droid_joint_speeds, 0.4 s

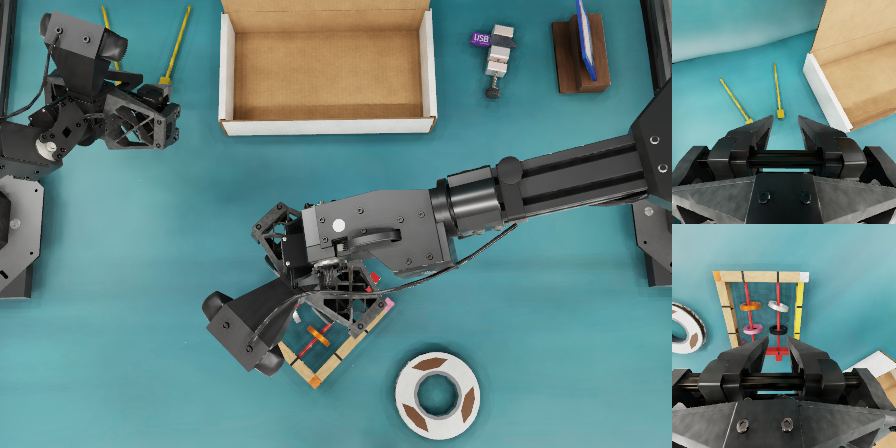R joints 8 30 -10 4 65 -37, -86 27 74, -7 7 -99, 71 70 0, 26. L joints 8 -8 66 -93 -38 43, 165 231 61, 67 -30 -68, -36 -93 5, 36. Camera -166 4 766, 21 0 -98, -2 -100 0

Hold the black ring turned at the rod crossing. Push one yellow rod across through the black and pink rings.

[0.00, 0.00, 0.00, 0.00, 0.00, 0.00, 0.60, -0.01, 0.20, -0.09, -0.08, -0.14, -0.12, 0.44]
